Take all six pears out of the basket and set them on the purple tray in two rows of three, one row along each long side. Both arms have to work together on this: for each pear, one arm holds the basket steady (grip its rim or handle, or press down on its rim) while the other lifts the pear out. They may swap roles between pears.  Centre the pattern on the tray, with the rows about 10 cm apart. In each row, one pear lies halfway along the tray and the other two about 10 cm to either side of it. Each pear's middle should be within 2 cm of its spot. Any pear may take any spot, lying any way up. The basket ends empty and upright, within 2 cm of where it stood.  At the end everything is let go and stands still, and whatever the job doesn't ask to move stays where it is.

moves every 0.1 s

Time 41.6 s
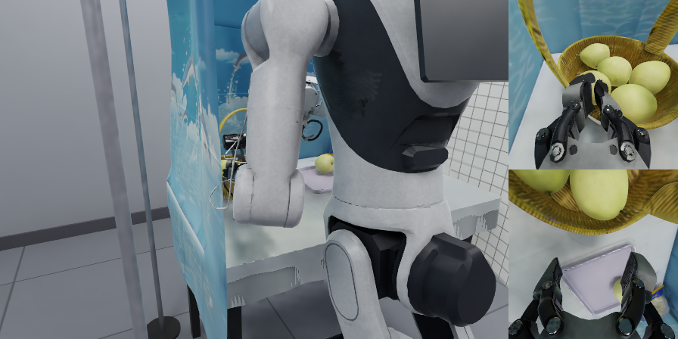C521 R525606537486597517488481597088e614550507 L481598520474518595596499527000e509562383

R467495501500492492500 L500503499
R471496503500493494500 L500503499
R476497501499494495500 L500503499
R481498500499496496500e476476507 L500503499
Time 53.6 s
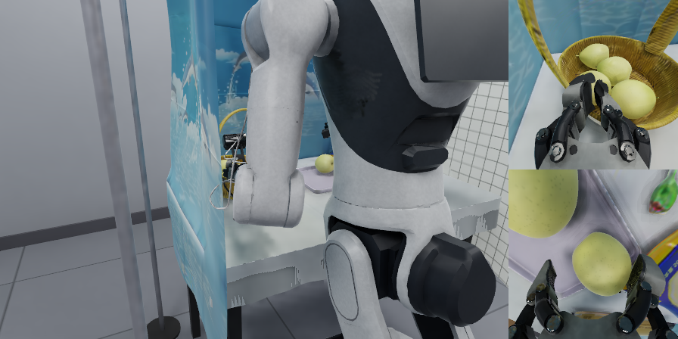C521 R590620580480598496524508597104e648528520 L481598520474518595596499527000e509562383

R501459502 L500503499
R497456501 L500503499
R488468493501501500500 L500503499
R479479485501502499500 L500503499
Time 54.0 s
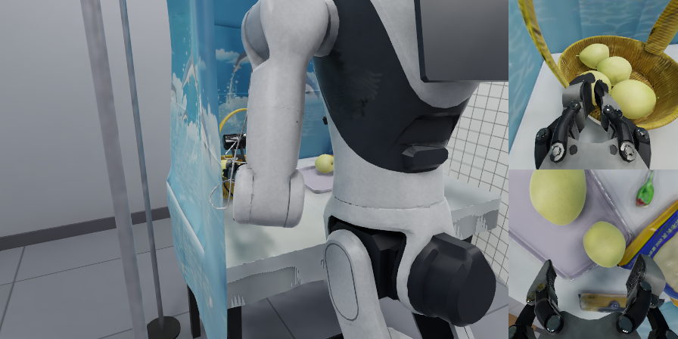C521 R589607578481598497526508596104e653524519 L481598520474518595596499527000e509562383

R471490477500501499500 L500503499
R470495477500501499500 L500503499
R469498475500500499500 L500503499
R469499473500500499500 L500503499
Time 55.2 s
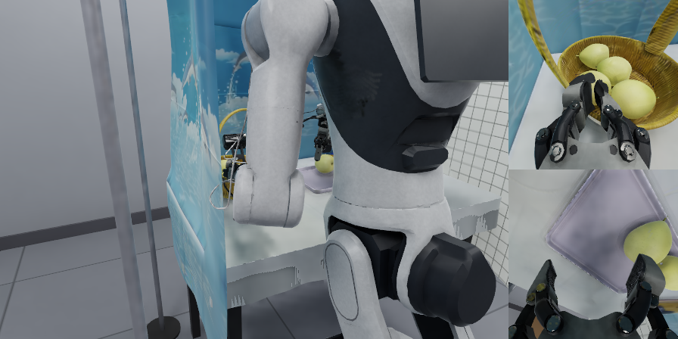C521 R557607549491600498537505593104e640527522 L481598520474518595596499527000e509562383

R469497475500501498500 L500503499
R469498474 L500503499
R470498474500501499500 L500503499
R470499473500501498500e472494505 L500503499
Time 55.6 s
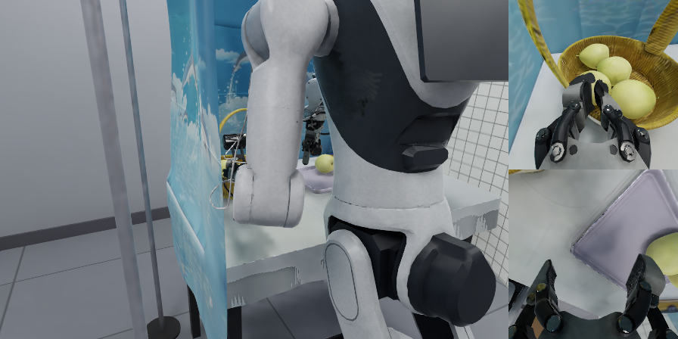C521 R546607538493600498540505592104e630528523 L481598520474518595596499527000e509562383

R470499473500501498500e470491505 L500503499
R471497477501501498500 L500503499
R468497479500502500500 L500503499
R467498479499502501500 L500503499
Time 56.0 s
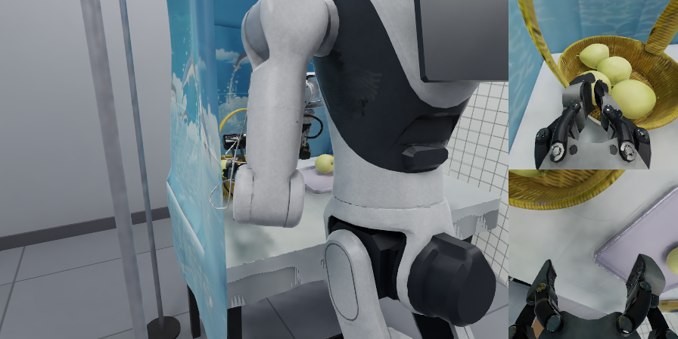C521 R534607529495600498543504590104e618527523 L481598520474518595596499527000e509562383

R467498479498502501500e468494497 L500503499
R465498484497503502500e469493497 L500503499
R462497494498504504500 L500503499
R461497496497505506500 L500503499
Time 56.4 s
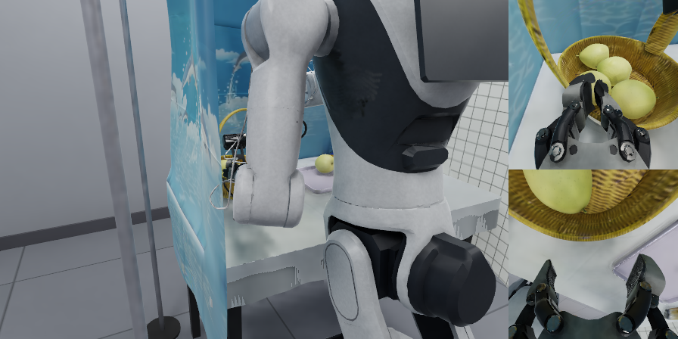C521 R521607524492600494547509588104e607526521 L481598520474518595596499527000e509562383

R464498498496504507500 L500503499
R469498502496504507500 L500503499
R475498504496504506500 L500503499
R479498502497503505500 L500503499
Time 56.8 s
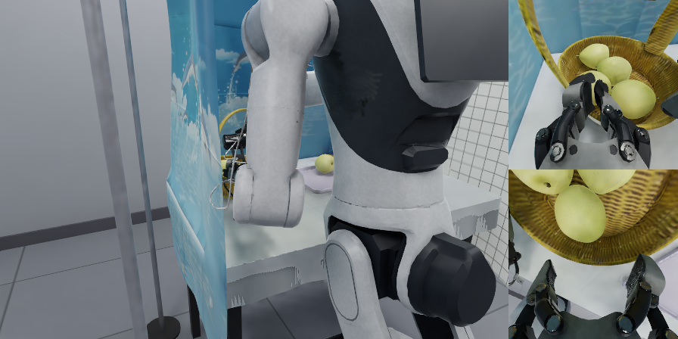C521 R509607525483598490551517584104e601528518 L481598520474518595596499527000e509562383

R482498501497502504500e491496498 L500503499
R489497499498500503500e494494500 L500503499
R492496503500500503500 L500503499
R491497503500501503500 L500503499
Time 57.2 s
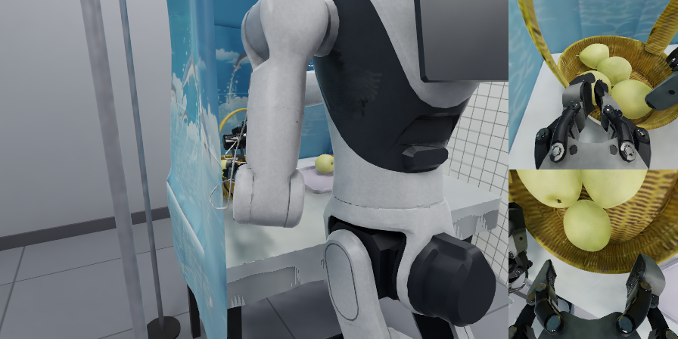C521 R505607526479597488552521583104e598527518 L481598520474518595596499527000e509562383

R490497503499502503500 L500503499
R489497500498501503500 L500503499
R489498500498500503500 L500503499
R490498500 L500503499
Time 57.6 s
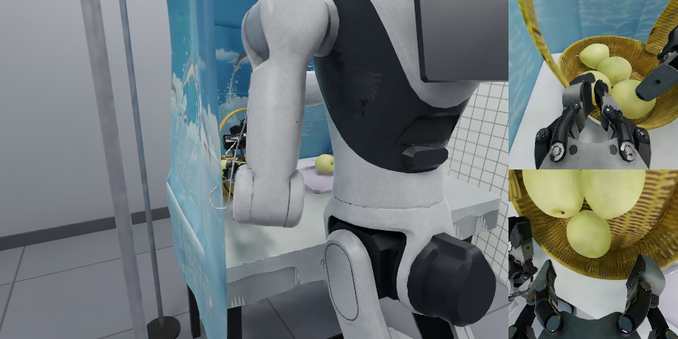C521 R502607527476596487552524582104e597527517 L481598520474518595596499527000e509562383

R492498500499501502500 L500503499
R495497499 L500503499
R497497499 L500503499
R498498499 L500503499
R498498499 L500503499
R498498499 L500503499
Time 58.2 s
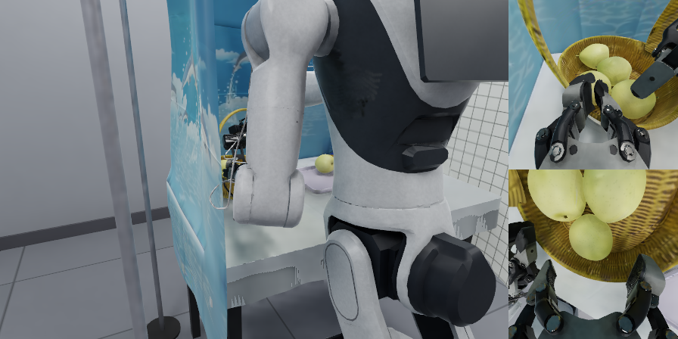C521 R501607527475596486553525581104e596528516 L481598520474518595596499527000e509562383

R498498499 L500503499
L500503499
L500503499
R495511498501500500495 L500503499
R492521496502500500495 L500503499
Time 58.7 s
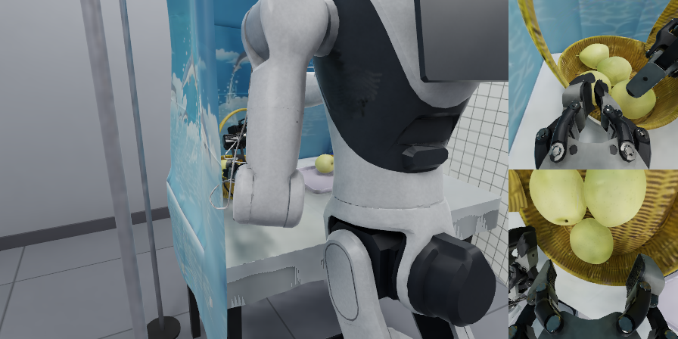C521 R499609527474596487553525581102e595528515 L481598520474518595596499527000e509562383

R496519494 L500503499
R497516496 L500503499
R495516498 L500503499
R496517496 L500503499
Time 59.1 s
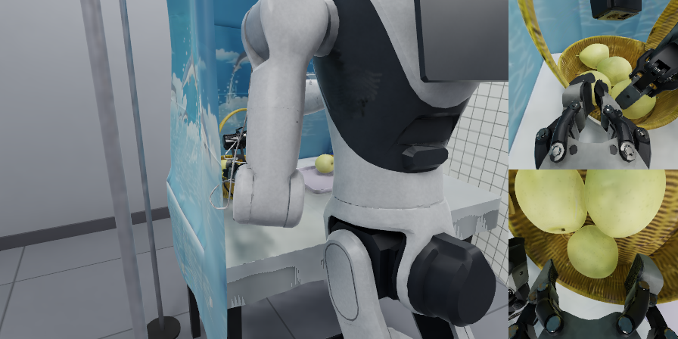C521 R497615526474596488553524581100e591531512 L481598520474518595596499527000e509562383

R497514497 L500503499
R498512499 L500503499
R498509499 L500503499
R499507498 L500503499
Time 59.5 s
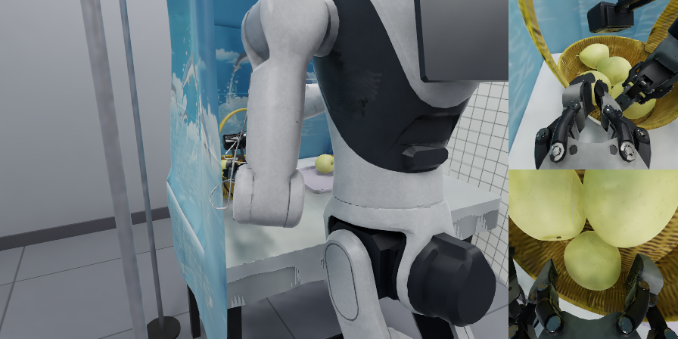C521 R496619525475596488553524581100e588532510 L481598520474518595596499527000e509562383

R499507498 L500503499
R498508499 L500503499
R498508499 L500503499
R499506498 L500503499
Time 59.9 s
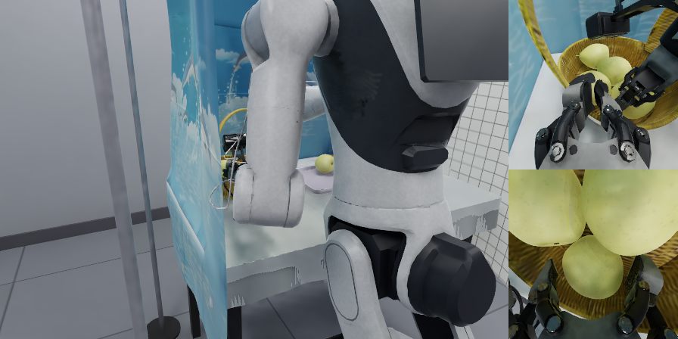C521 R496622525475596488553524581100e587532508 L481598520474518595596499527000e509562383

R500504499501500500460 L500503499
R500502499501500500460 L500503499
R501501499500499500460 L500503499
R501501499500499500460 L500503499
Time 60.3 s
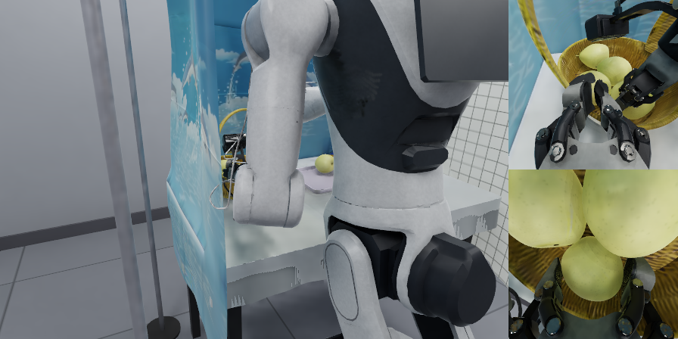C521 R495622525474596488553524581085e587533508 L481598520474518595596499527000e509562383

R501501499500500499460 L500503499
R501501499500500499460 L500503499
L500503499
L500503499
L500503499
L500503499
L500503499
L500503499
L500503499
L500503499
R501497500502501502490 L500503499
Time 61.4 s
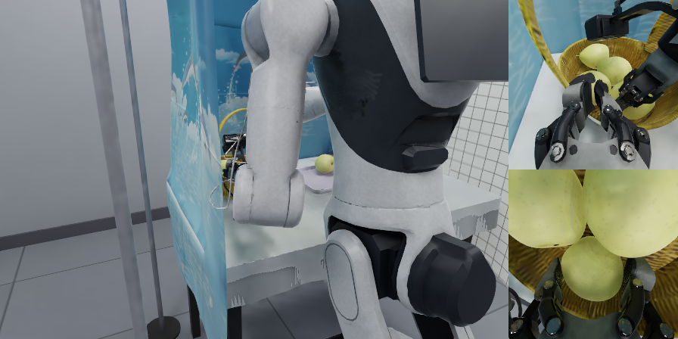C521 R495622525474596489553524581085e588533508 L481598520474518595596499527000e509562383

R502493501504502505490 L500503499
R502485503507503509490 L500503499
R501480504509504511490 L500503499
R501476503511505513490 L500503499
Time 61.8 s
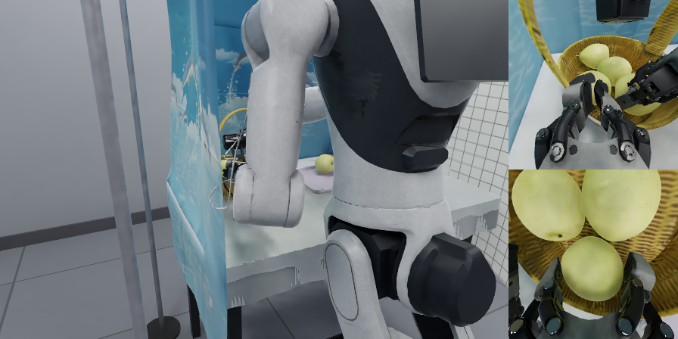C521 R496616527462593502556521580085e600535514 L481598520474518595596499527000e509562383

R502475503512505514490 L500503499
R502475502511505514490 L500503499
R502475502511505514490 L500503499
R502475502512505514490 L500503499
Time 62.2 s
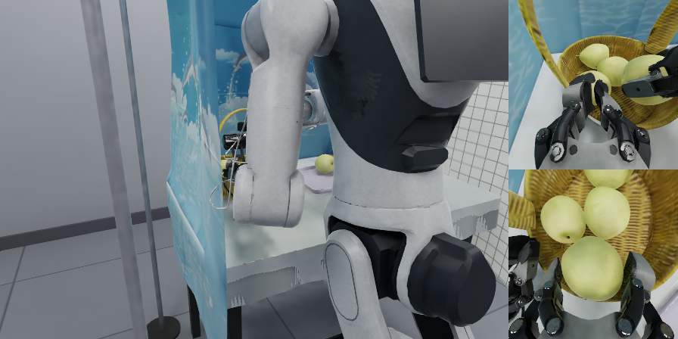C521 R497605530446581522558518579085e613540516 L481598520474518595596499527000e509562383

R503476502512506514490e525517492 L500503499
R503476502511506514490e523519489 L500503499
R503476501510506514490 L500503499
R503478502509505512490 L500503499
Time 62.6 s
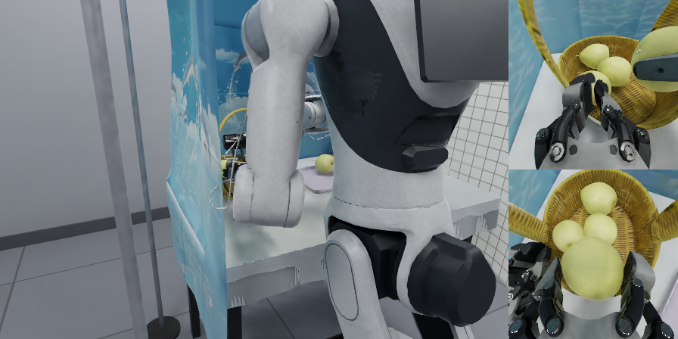C521 R498594532434565539562517577085e622546512 L481598520474518595596499527000e509562383

R504482503508504510490 L500503499
R515486506505503506490 L500503499
R525490508502501503490e529505495 L500503499
R531496512499499498490e532500498 L500503499
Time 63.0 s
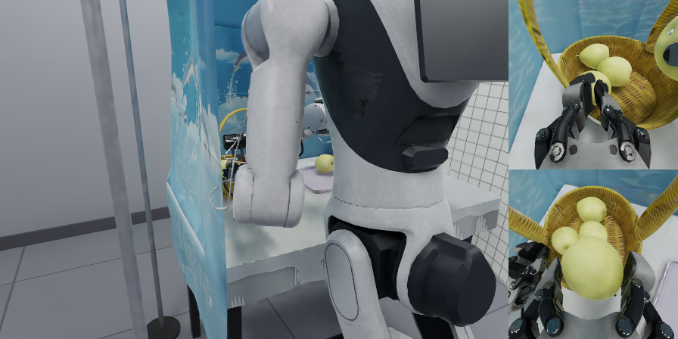C521 R505590534431558544563516576085e631547511 L481598520474518595596499527000e509562383

R534504510494498494490 L500503499
R534503512494497493490 L500503499
R533501513495497493490 L500503499
R533501514494497493490 L500503499
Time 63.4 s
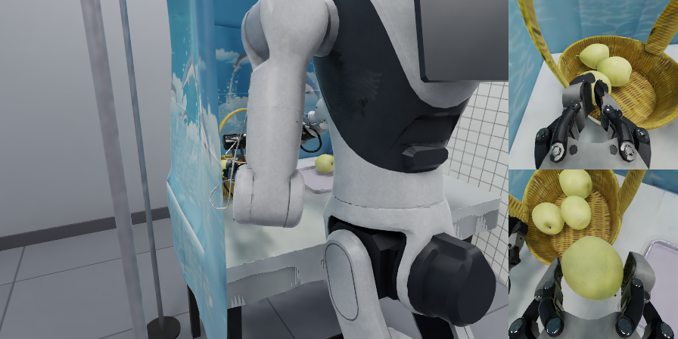C521 R519594536437570534561518578085e642543512 L481598520474518595596499527000e509562383

R533502513494496493490e525488501 L500503499
R522499511497498496490e516494499 L500503499
R522501510496499496490 L500503499
R528504507494497493490 L500503499
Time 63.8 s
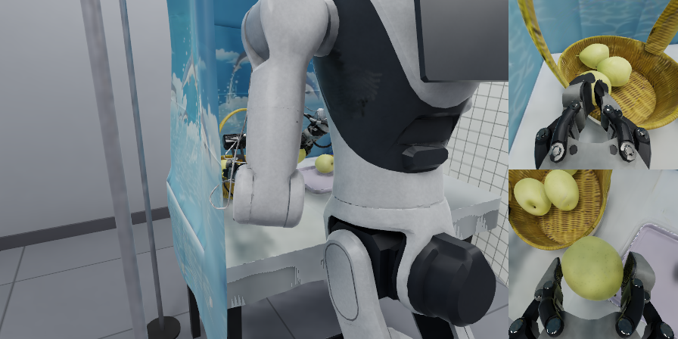C521 R530597539442578524559519579085e649539513 L481598520474518595596499527000e509562383

R535504514494497492490 L500503499
R521499512497498496490 L500503499
R522501512497498495490 L500503499
R528503510494496493490 L500503499
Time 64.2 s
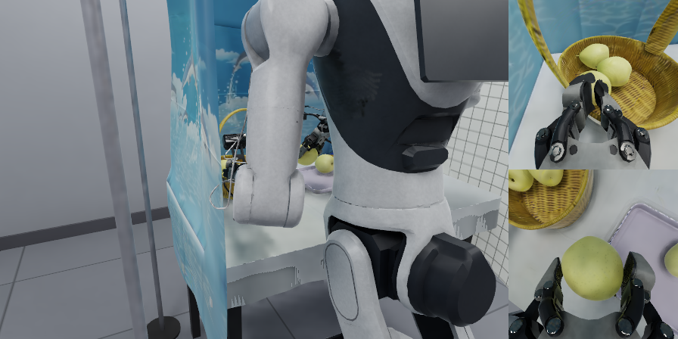C521 R541600541449585514556520580085e655535513 L481598520474518595596499527000e509562383

R536504516494498492490 L500503499
R523500513497499495490e508496498 L500503499
R522501511496498495490e506497498 L500503499
R528504508494497494490 L500503499
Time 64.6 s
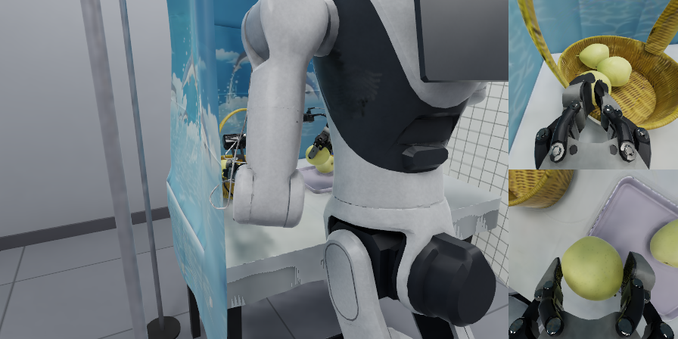C521 R553603543457590505555521581085e658532513 L481598520474518595596499527000e509562383

R536506513494498492490 L500503499
R522501512496499495490 L500503499
R521501511496498495490 L500503499
R528503510494497493490 L500503499
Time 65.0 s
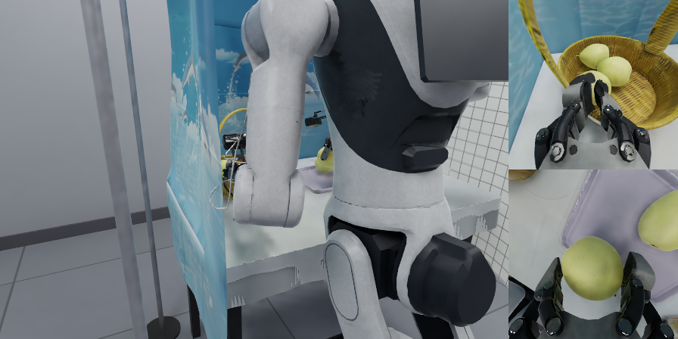C521 R565606546466594496553523581085e660529513 L481598520474518595596499527000e509562383

R533505513495498492490 L500503499
R527511512496498494490 L500503499
R521516509496498496490 L500503499
R513513506497499497490 L500503499
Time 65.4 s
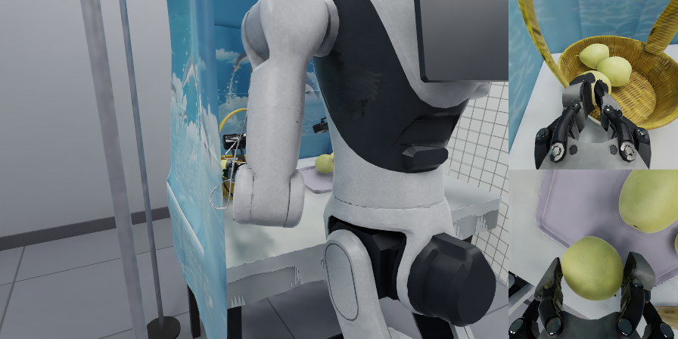C521 R576611549474596489553524581085e660528513 L481598520474518595596499527000e509562383

R504513502 L500503499
R499514500 L500503499
R499514500 L500503499
R499511501 L500503499
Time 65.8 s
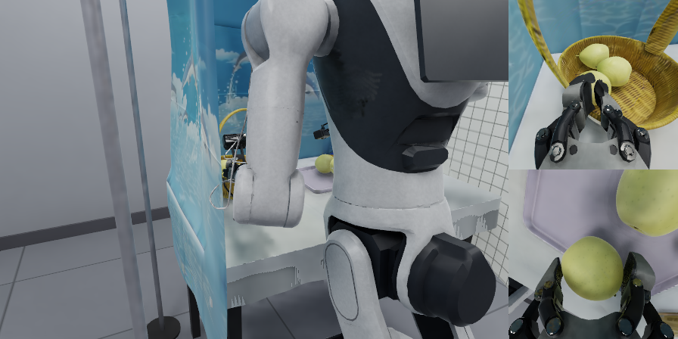C521 R576617549475596488553524581085e659530513 L481598520474518595596499527000e509562383

R499508501 L500503499
R498504501 L500503499
R498504501 L500503499
R498505501 L500503499
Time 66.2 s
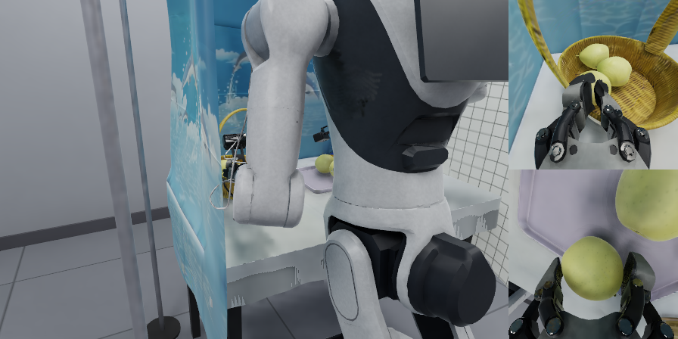C521 R576620549475596488553524581085e658531513 L481598520474518595596499527000e509562383

R499507501 L500503499
R498507501 L500503499
R498504501 L500503499
R499501501500500501524 L500503499
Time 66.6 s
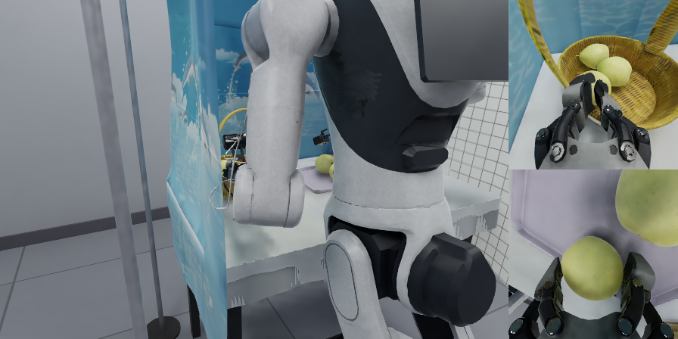C521 R576622549475596488553524581086e658532513 L481598520474518595596499527000e509562383

R499499501501500501524 L500503499
R499499501501500500520 L500503499
R500500501500500500505 L500503499
L500503499
